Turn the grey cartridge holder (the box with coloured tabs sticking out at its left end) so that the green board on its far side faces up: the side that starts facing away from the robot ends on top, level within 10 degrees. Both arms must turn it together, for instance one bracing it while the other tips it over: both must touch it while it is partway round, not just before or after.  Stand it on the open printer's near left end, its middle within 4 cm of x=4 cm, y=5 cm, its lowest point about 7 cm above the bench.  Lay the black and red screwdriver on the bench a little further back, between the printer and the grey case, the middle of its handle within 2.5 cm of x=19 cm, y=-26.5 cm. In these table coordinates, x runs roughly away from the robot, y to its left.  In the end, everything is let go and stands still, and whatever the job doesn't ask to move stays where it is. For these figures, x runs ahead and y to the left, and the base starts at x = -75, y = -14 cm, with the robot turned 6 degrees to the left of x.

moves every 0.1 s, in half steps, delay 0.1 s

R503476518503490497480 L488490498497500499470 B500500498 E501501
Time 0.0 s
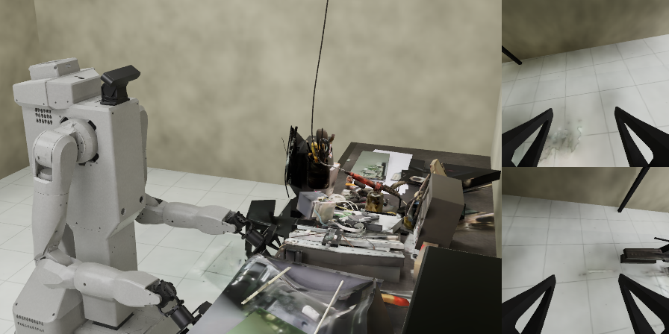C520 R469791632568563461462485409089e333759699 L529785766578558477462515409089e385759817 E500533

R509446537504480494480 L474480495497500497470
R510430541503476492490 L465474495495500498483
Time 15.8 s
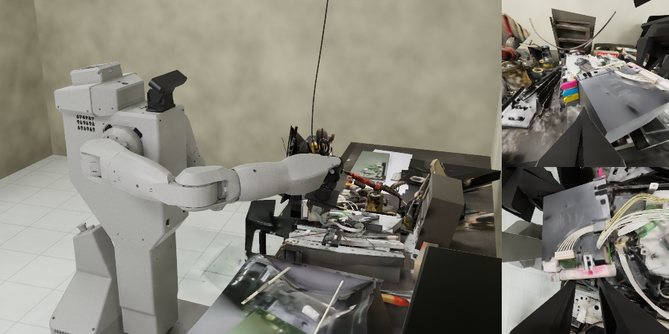C520 R554700689486586548595525483031e464656617 L556704719586526455455492411000e459747821 E500533

R484460541515494494500 L470456458489518500500
R483466542514492486500 L468462459490518497500e525488507
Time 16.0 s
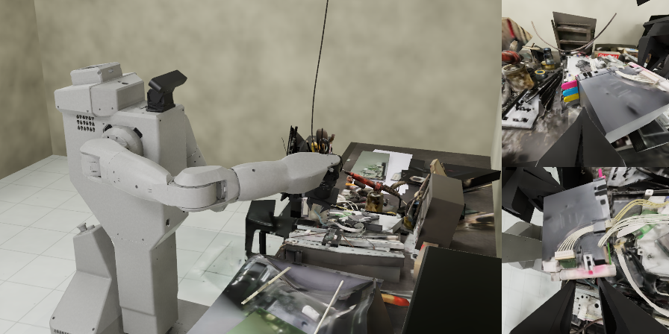C520 R554698690488586550596523484031e463656616 L556701719586525456456493410000e460747820 E500533

R480474541513492479500 L468466459490518496500e525484514
R477480540511492474500 L467472455493520492500
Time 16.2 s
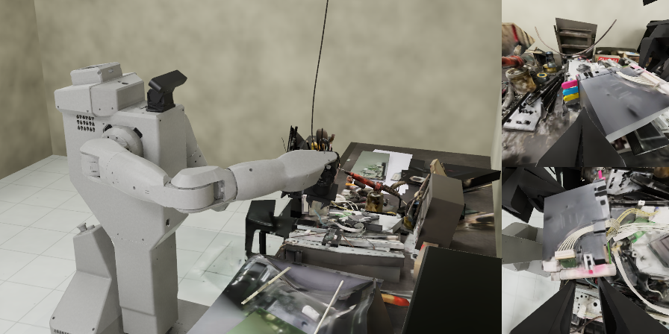C520 R554695690494586551597516484031e461657614 L556698719587523457457493410000e462746820 E500533

R477484538511492469500e467512468 L467476455493522492500
R476486536508490467500 L466484453493522492500
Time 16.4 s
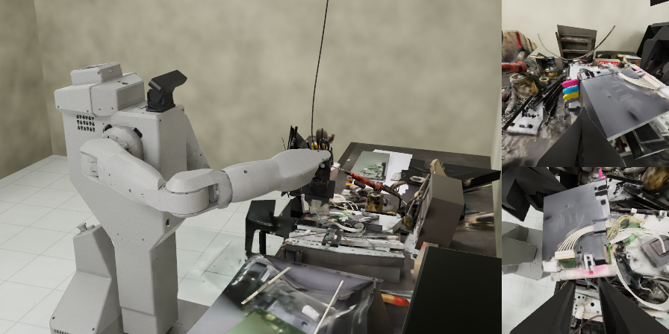C520 R554694690506585552599502485031e457658609 L556696720588519457457495410000e463744823 E500533

R475482538506490467500 L467488455493522492500
R475480540503488466500 L467492457494520492500
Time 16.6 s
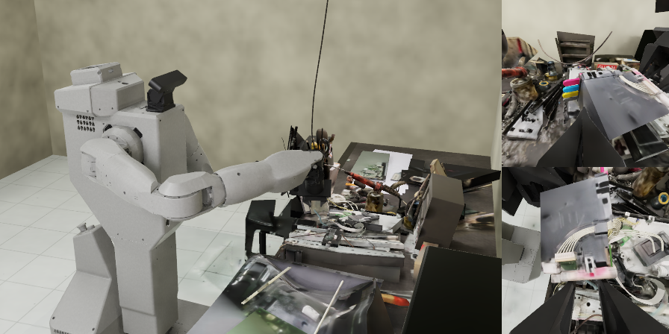C520 R554694690514584552599493484031e454659607 L556694719588516456456496410000e464744824 E500533

R474482543503488464500 L468496459494520492500
R472488544503488464500 L467500462494520492500
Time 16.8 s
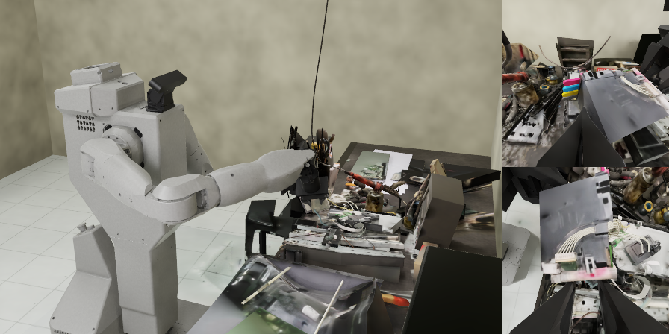C520 R555692690528582549596476485031e450660603 L556692719589511456456498410000e464743826 E500533

R470492543503488466500 L469506461495520493500
R471496544503488466500 L469508461497520493500
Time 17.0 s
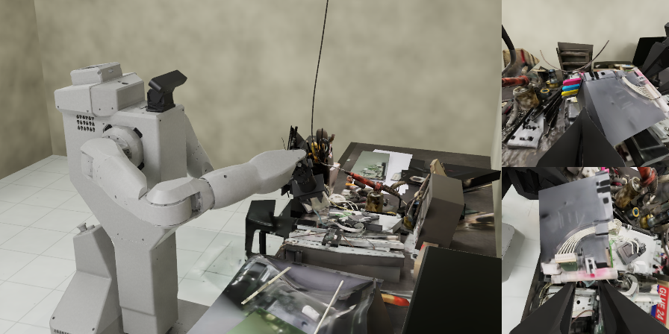C520 R554692690536580548593467486031e447662601 L556692719589508455455499411000e464742827 E500533

R471494544502486467500 L471506462497518493500
R469494545502486467500 L471506462497518493500
